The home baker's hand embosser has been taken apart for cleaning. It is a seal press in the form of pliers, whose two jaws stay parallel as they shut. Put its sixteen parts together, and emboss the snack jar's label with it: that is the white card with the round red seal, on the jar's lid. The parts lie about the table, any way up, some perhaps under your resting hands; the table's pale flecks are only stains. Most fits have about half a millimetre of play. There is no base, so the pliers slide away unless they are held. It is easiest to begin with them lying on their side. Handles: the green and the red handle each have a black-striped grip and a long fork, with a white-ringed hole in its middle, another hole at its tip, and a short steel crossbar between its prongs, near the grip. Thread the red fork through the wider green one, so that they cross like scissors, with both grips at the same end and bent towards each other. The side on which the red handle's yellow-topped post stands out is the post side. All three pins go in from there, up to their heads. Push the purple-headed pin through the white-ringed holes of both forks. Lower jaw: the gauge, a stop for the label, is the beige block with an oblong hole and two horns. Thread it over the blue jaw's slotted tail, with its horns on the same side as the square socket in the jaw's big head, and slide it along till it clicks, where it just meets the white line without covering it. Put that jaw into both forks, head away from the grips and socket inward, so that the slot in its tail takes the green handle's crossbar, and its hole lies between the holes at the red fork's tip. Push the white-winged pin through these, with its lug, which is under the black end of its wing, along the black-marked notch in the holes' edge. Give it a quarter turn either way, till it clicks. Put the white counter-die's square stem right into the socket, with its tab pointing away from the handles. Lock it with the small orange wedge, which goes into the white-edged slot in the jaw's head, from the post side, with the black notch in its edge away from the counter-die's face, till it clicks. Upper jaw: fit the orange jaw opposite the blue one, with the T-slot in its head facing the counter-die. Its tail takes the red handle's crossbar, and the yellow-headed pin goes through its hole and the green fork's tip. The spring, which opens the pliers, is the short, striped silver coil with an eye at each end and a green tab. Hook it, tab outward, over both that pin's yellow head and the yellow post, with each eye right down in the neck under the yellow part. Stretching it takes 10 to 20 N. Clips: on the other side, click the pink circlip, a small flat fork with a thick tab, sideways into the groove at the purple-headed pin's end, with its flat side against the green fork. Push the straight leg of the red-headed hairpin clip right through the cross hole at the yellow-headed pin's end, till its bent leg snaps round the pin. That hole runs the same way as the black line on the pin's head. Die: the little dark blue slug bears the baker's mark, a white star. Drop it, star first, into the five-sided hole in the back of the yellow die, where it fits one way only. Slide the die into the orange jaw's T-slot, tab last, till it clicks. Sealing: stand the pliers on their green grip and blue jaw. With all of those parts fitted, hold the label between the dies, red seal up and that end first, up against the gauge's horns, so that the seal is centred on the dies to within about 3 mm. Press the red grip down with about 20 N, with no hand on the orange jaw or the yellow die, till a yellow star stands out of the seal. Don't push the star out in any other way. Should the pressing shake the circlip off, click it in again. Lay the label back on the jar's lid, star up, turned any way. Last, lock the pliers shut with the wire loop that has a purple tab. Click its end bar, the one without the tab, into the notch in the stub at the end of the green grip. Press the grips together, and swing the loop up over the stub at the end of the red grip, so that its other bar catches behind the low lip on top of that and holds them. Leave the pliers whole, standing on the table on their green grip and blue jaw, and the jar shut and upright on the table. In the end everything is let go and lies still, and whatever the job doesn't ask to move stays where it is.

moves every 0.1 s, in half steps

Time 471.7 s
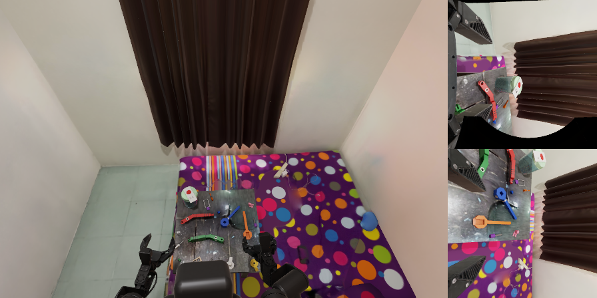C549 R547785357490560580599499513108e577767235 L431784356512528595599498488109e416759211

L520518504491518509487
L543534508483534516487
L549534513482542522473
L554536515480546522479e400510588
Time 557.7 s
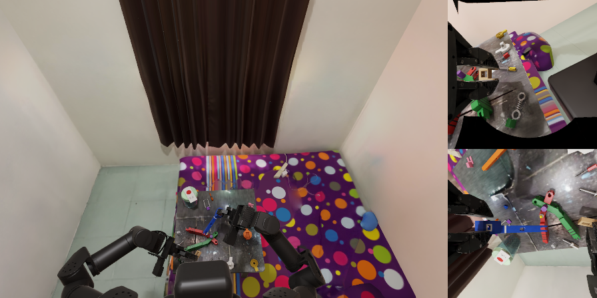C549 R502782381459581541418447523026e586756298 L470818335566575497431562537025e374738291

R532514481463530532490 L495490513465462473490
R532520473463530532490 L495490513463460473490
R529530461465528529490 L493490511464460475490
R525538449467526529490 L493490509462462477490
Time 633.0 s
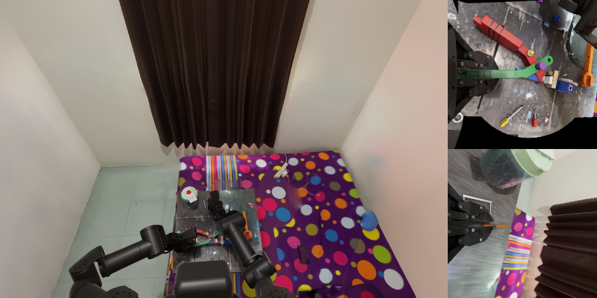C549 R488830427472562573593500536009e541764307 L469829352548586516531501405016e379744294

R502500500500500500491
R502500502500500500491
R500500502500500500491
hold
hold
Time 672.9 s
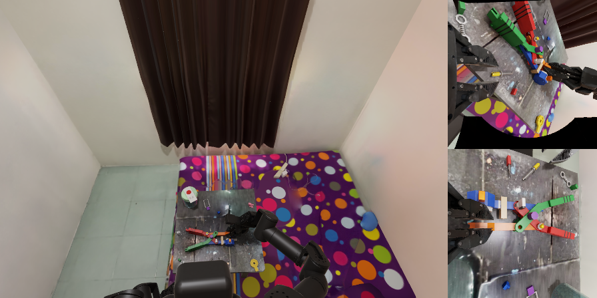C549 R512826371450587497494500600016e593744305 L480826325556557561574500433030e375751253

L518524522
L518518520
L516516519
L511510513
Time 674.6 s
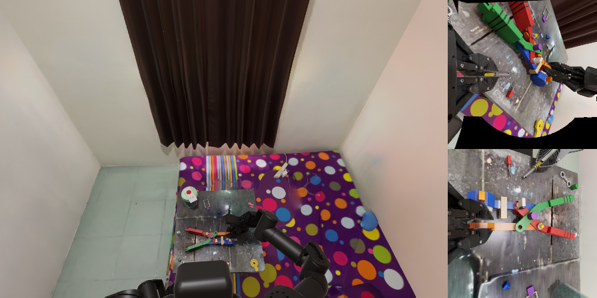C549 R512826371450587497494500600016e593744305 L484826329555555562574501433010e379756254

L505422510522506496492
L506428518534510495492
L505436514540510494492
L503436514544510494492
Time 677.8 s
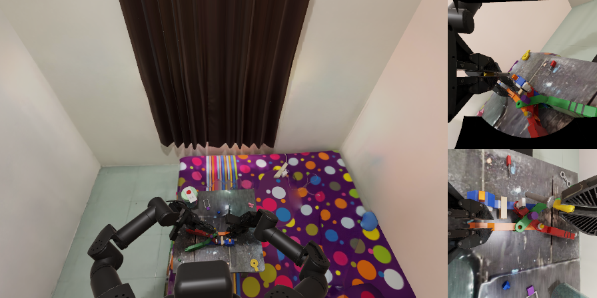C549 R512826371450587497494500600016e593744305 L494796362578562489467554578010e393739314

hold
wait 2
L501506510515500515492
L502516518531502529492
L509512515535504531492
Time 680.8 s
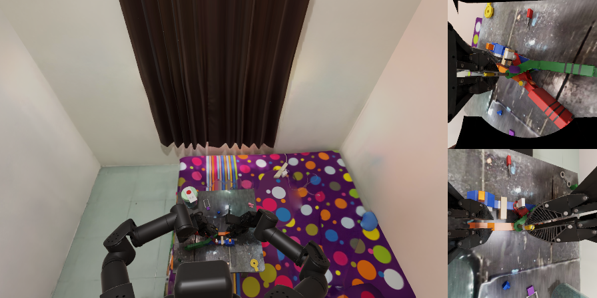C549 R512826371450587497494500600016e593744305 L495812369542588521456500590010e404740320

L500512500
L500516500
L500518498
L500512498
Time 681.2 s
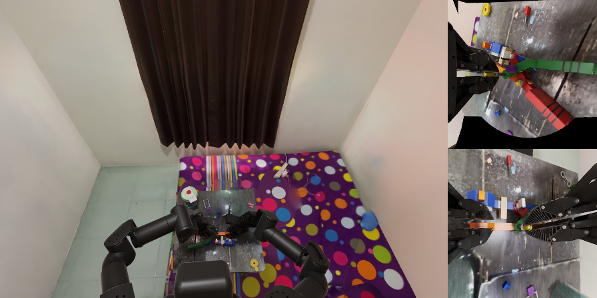C549 R512826371451587497494500600016e593744305 L495814369542588521456499590010e404741319

L500506498
hold
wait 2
L500510500
L500518500
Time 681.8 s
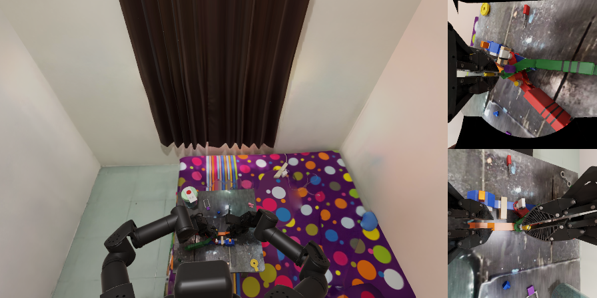C549 R512826371451587497494500600016e593744305 L495816369542588521456499590010e404741319

L500518498
L502510498
L502510500
L500516500
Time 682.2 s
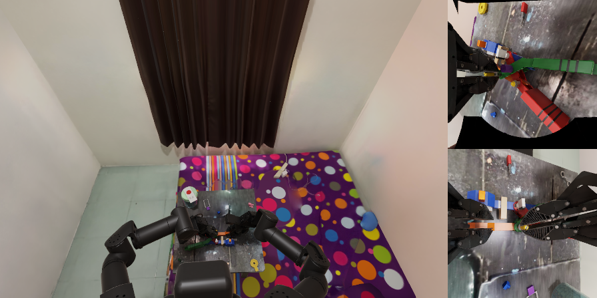C549 R512826371451587497494500600016e593744305 L495818369542588521456500590010e404742319

L500518498
L502518498
L502512498
L502506498
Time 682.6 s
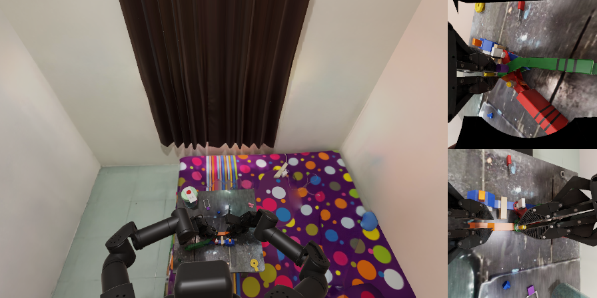C549 R512826371451587497494500600016e593744305 L495821369542588521456500590010e405743318

hold
hold
L502502498500500500514
L502502498500500500508
L502500500500500500506
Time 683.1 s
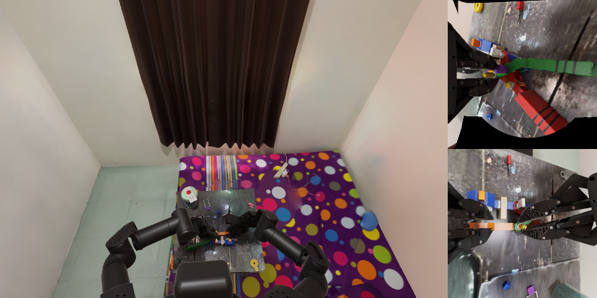C549 R512826371450587497494500600016e593744305 L495821368542589521456500590017e404743318

L502498502
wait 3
L487472495
L477448488500498500500
L469444491494488503500
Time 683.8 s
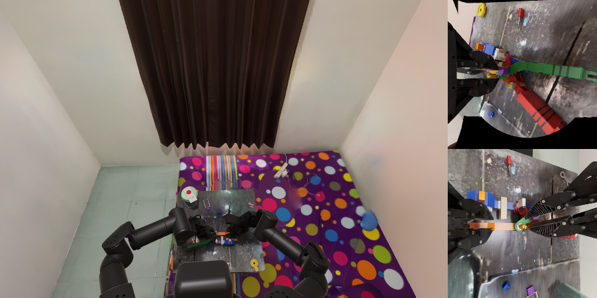C549 R512826371450587497494500600016e593744305 L491816366540589520454501589017e403742318

L469454491488480503500
L471466491482470504500
L471476487478464504500
L472482484474460504500e499486508
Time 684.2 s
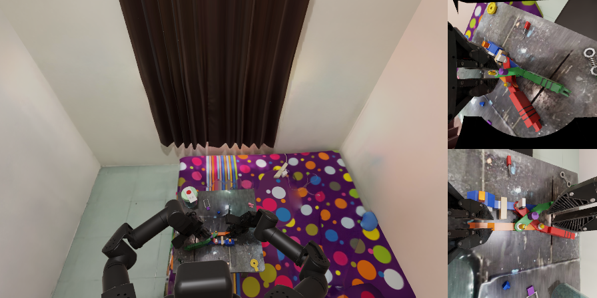C549 R512826371450587497494500600016e593744305 L486809362533593515435511575017e404744317

L466484485472456507500e485470511
L451490491473452513505
L452494484471452511505
L454496480469452509505
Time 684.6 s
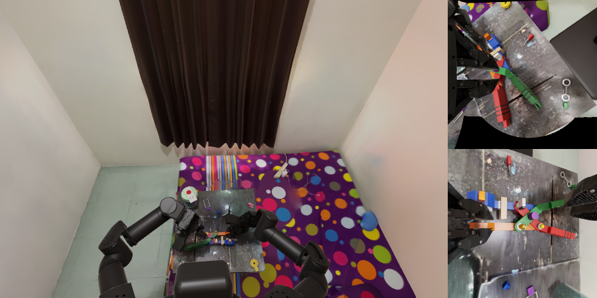C549 R512826371450587497494500600016e593744305 L478807358523597504413519545021e400740318

L454496482469450509500
L456498480469450511500
L456500478471452511500
L458502476471452509500
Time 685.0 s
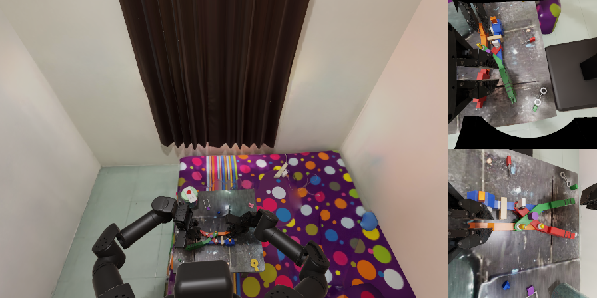C549 R512826371450587497494500600016e593744305 L469806354518598489402518506023e395740314

L459502474469452509500
L459504474469452509506
L460506476469452509506
L460508478471450509500e466488479
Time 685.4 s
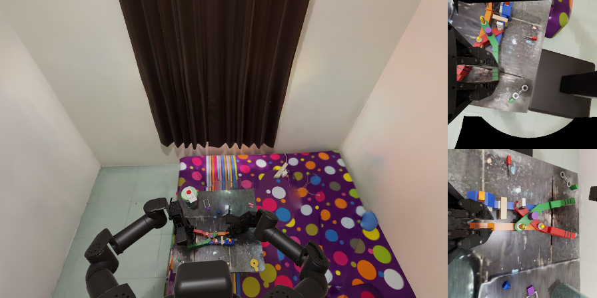C549 R512826371450587497494500600016e593744305 L461807349518594472406508466027e389740309

L462510477471450509500e466484479
L458518478471454509500
L460524478471454509500
L462534477473456509500
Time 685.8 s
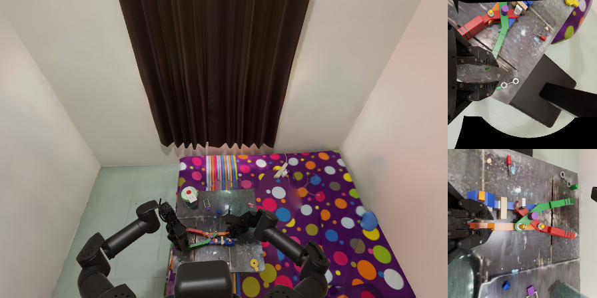C549 R512826371450587497494500600016e593744305 L453812344524588460423492436028e384739305

L466538481474460506500
L470536485478466506500
L473532488480470506500e489496491
L483522492486478503500e492492497
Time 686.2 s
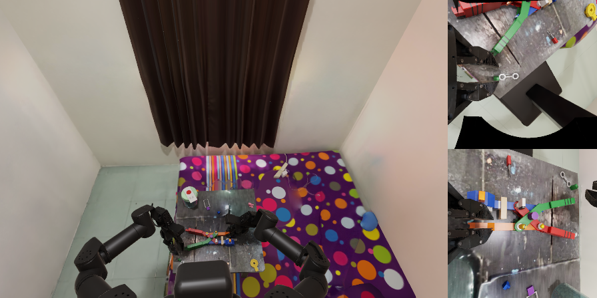C549 R512826371450587497494500600016e593744305 L448819341532582453441478422028e382740302

L484516496492486505500
L492506499496492502500
hold
hold
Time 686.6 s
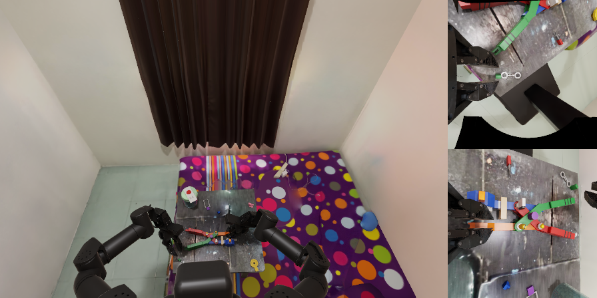C549 R512826371450587497494500600016e593744305 L446820340532582452445475420028e381739301

hold
L495502494511500491500
L493504489522500480500
L486504481524500478500
L488504479524500478500
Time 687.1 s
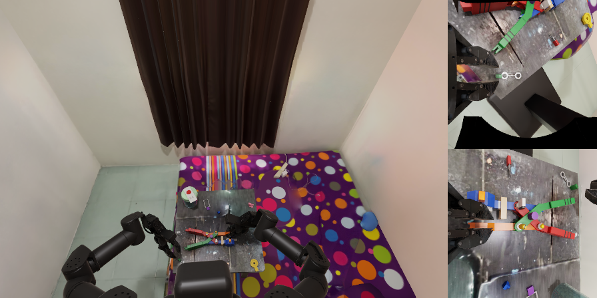C549 R512826371450587497494500600016e593744305 L445821339542583463444492418028e375738294

L502518480515500489500
L514534481
L525532484
L521530484
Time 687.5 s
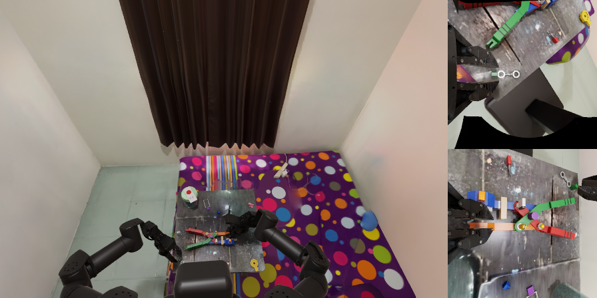C549 R512826371450587497494500600016e593744305 L447827335546583469443501418028e374739290

L513520491
L509512493
L506506497500500500472
L502502500500500500472
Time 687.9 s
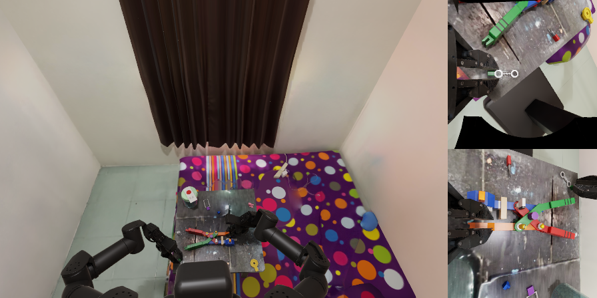C549 R512826371450587497494500600016e593744305 L449829334546583469443500417014e374740291

L502500502500500500482
L502500502500500500493
L502500502500500500493
L502500502500500500493
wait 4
L500472502
L502444502
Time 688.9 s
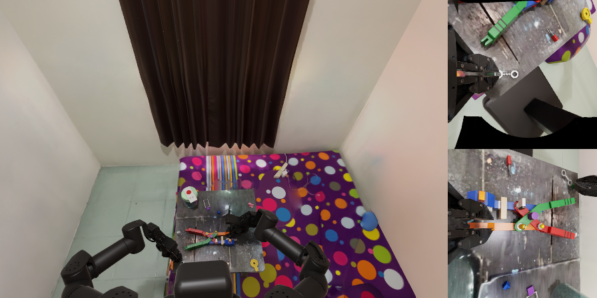C549 R512826371450587497494500600016e593744305 L449826333546583468444499417008e374739291

L514414519502496500493
L525402534502494500493
L541402550504492500493
L550408560506488501493
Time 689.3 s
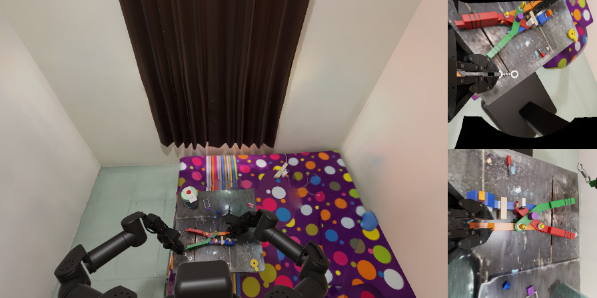C549 R512826371450587497494500600016e593744305 L455809341547583471450498414008e374735294

L567432572506486501493
L576456581506484501493
L578482585504482504493e566534560
L579498589504482504493e576534561
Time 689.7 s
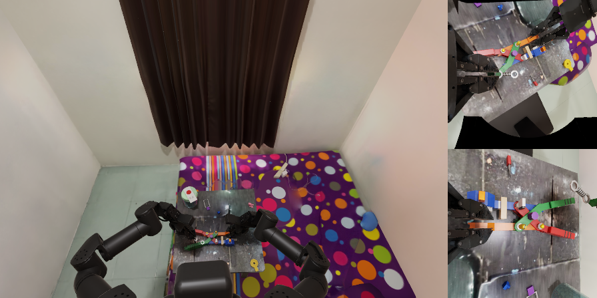C549 R512826371450587497494500600016e593744305 L470802358547586480461500408008e383738305

L582514585502482500493
L574528585502480502493
L547538554502486504493
L524540524
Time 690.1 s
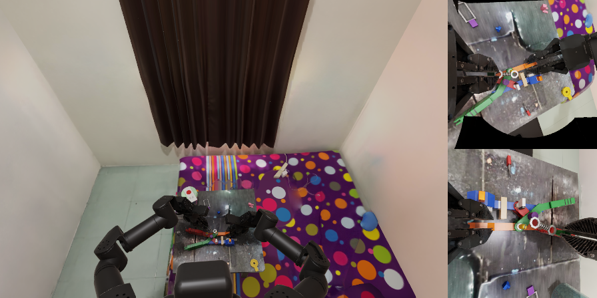C549 R512826371450587497494500600016e593744305 L482808371548587487471501404009e397743314

L509532511
L507522505
L502510502
hold
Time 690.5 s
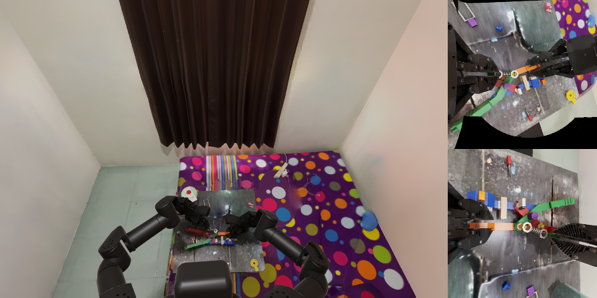C549 R512826371450587497494500600016e593744305 L483812373548587487472501404009e400744314

hold
hold
L502506500
L502512500
L502512500
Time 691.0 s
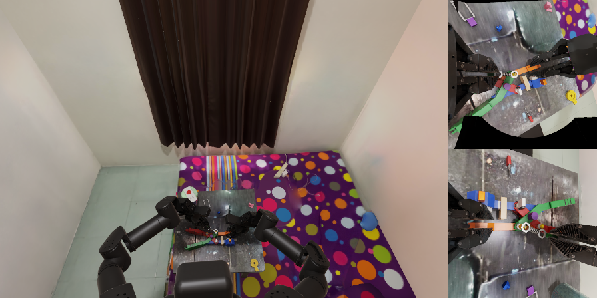C549 R512826371450587497494500600016e593744305 L483813373548587487472501404009e400745314

L502512500
L502512500
L502512498
L502506498
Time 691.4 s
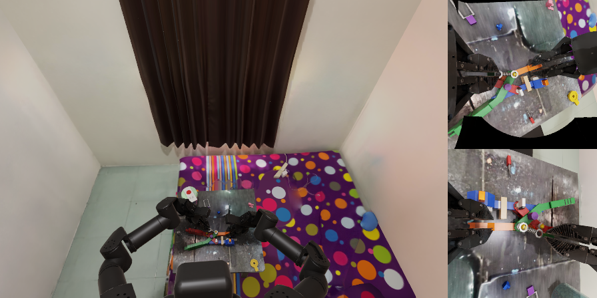C549 R512826371450587497494500600016e593744305 L483815373548587487472501404009e401745314

hold
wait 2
L500506500
L500512500
L500512500
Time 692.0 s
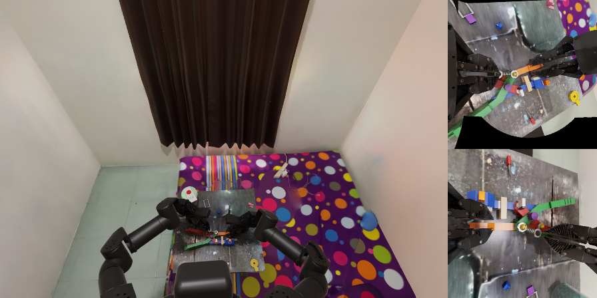C549 R512826371450587497494500600016e593744305 L484817373548587487472501404009e401746314

L500512500
L500512500
L500510498
L500504498
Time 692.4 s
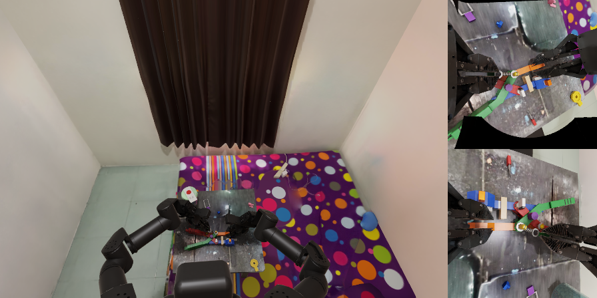C549 R512826371450587497494500600016e593744305 L484818373548587487472501404009e402746314

hold
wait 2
L498498500501500506493
L494494503503500514493
L498488502506500524493
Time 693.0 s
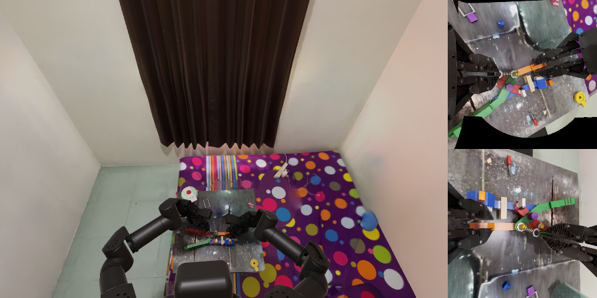C549 R512826371450587497494500600016e593744305 L483818373544589488472501404009e402746315

L502484500509498529493
L501488494506488522493
L499494488503476510493
L497498484500468504493
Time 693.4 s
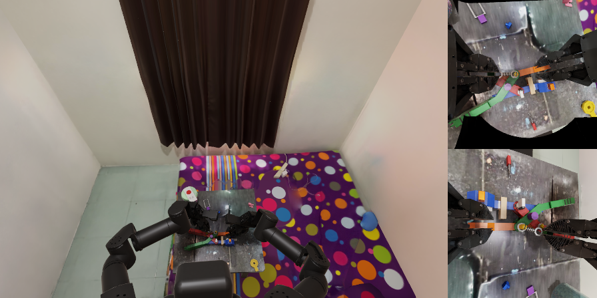C549 R512826371450587497494500600016e593744305 L483816371531595496484501401009e405745317

L494500482500466500493
L492500483500470498493
L489498485498472498493
L481498492498484500493
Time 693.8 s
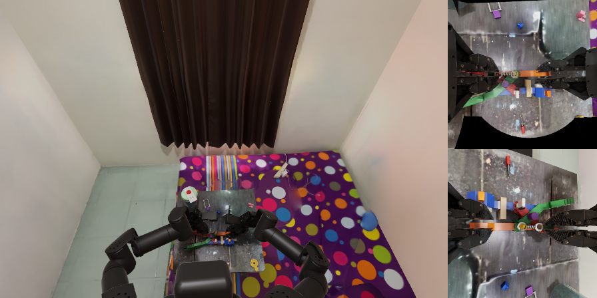C549 R512826371450587497493500600016e592744305 L483816369532595502503501400009e404748314

L480498496
R504500500 L476498500500496500493
R508502501 L480500502
R508504503 L478500504
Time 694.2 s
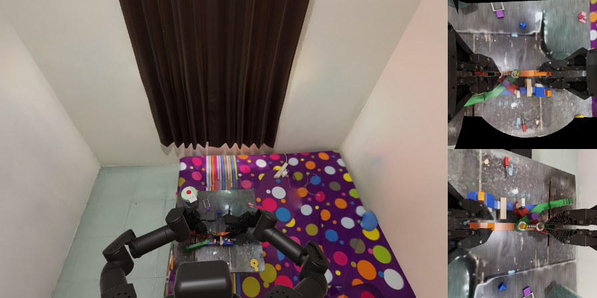C549 R511825370450586496492500600016e592744305 L481815367533594502504501400009e402749312

R510504503 L474500504
R510504503 L472500503500498500493
R510504503 L472500505
R513504505 L476502504
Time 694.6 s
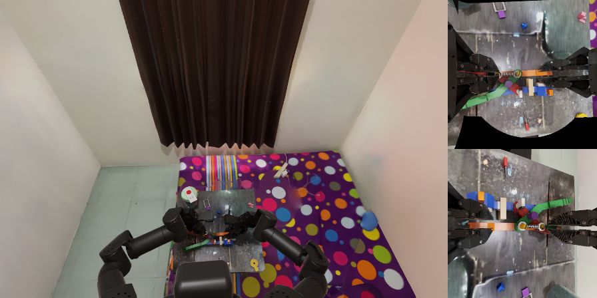C549 R510825370449586496492500600016e592744305 L479815367534594502503501400009e400748311

R514504505 L480502506
R514506505 L482502506
R515506507 L482502506
R517506506 L482502506
R517506506 L482502506
R517506506 L482502506
R517506506 L482504506
R517506506 L482504506
R517506506 L482502506
R517506506 L482502506
R517506506 L483502508
R517506506 L483502508
R517506506 L476502504
R517506506 L470502505
R517506506 L468502503
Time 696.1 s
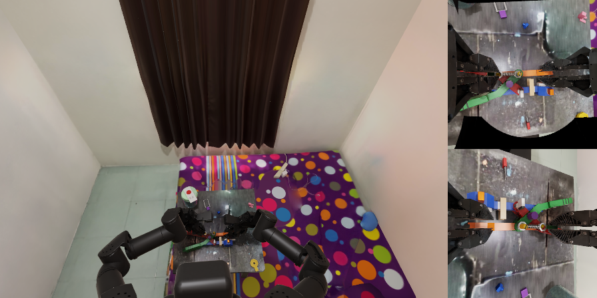C549 R509825369449586496492500600016e592745305 L478814367534594502503501400009e399748310

R517506506 L466504503
R519506506 L470504505498494502493
R521506508 L474504504498494502493
R523508508 L476504506498494504493
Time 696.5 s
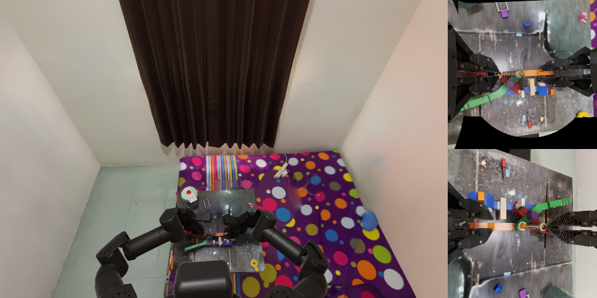C549 R509825369448586495491500600016e592745305 L477814366535594502503501400008e397748310

R523508510 L476504506498494504493
R523508510 L479504508498494504493
R523508510500504496490 L479506508
R523508510500504496490 L479504508
R523508510500504496490 L479504508
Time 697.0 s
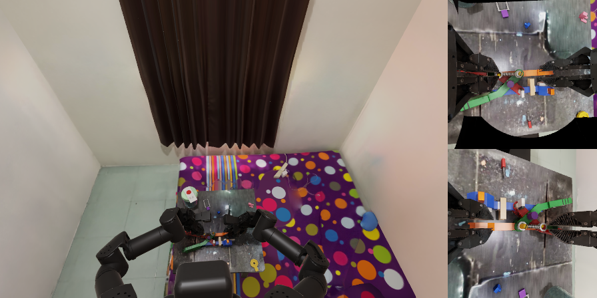C549 R509825369448585495491500600016e592745305 L477814366535594501503500400008e397748310

R523508508500504496490 L479504508
R525508508499504494490 L479504508
R525508510501506494490 L479504508
R523508510502506496490 L479504508
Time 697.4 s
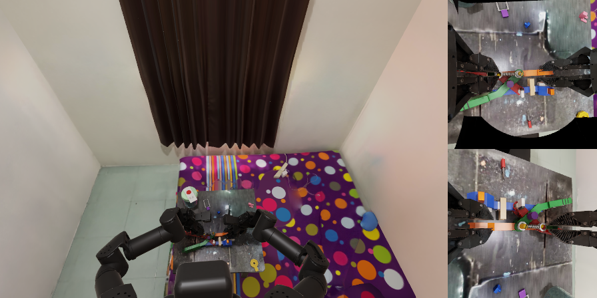C549 R508824369448585495491500600016e592745305 L477814366535594501503500400008e398748310

R523508510502504496490 L479504508
R527508510500504496490 L479506508
R527508510499504494490 L479506508
R527508510499504494490 L479504508
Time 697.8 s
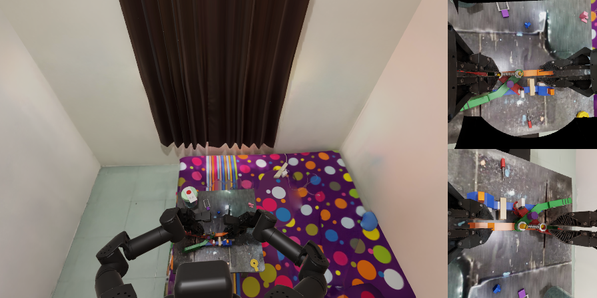C549 R508825369448585495491500600016e592745305 L477814366534594501503500400009e398748310

R525508510499504494490 L479504508
R525508510502504496490 L479504508
R525508510502504496490 L479504508
R525508510499506494490 L479504508
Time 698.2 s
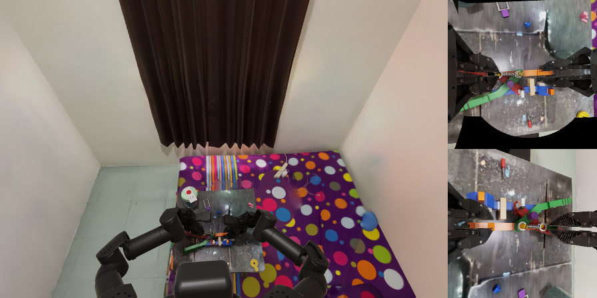C549 R508825369448585495491500600016e592745305 L477814366534594501503500400008e398748310

R525508510499506494490 L479504508
R525508510502504496490 L479504508
R523508512502504496490 L479504508
R525506512499504494490 L479504508
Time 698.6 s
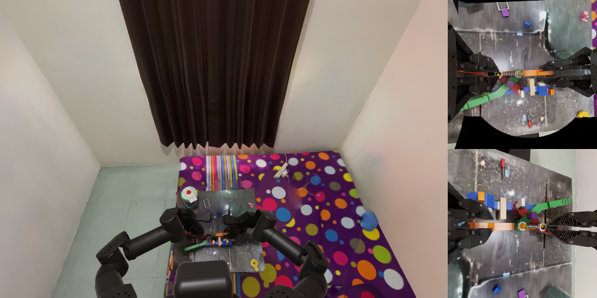C549 R508825369448585495491500600016e592745305 L477814366534594501503500400009e398748310

R525506512499504494490 L479504508
R525508512502504496490 L479504508
R525508510502504496490 L479504508
R525508512501506494490 L479504508
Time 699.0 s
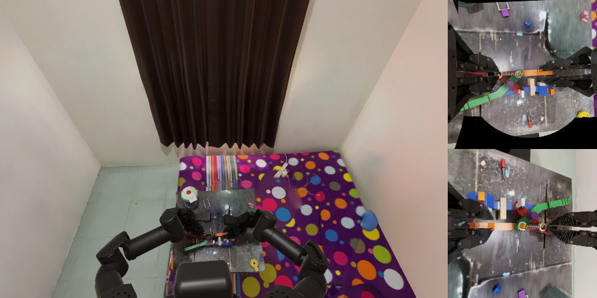C549 R508824369448585495491500600016e592745305 L477814366534594501503500400008e397748310

R525508512501506494490 L478502506
R525508512502504496490 L476502504
R525508512502504496490 L476502504
R527508512499506494490 L478502506
